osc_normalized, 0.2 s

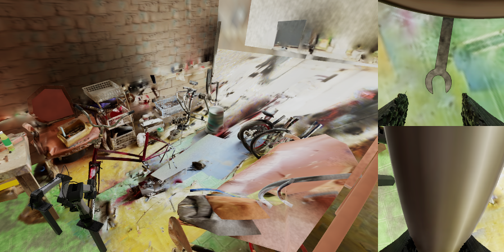R 213 -96 -302, 15 43 -89, 55 -79 -28, 28. L 245 227 -682, 30 -36 -89, -76 -65 1, 49. Camera -577 -1343 1269, 79 27 -55, 32 -95 0

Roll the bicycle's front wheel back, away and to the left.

[0.111, 0.072, 0.064, 0.032, -0.050, -0.026, 0.53, 0.000, 0.000, 0.000, 0.000, 0.000, 0.000, -0.02]
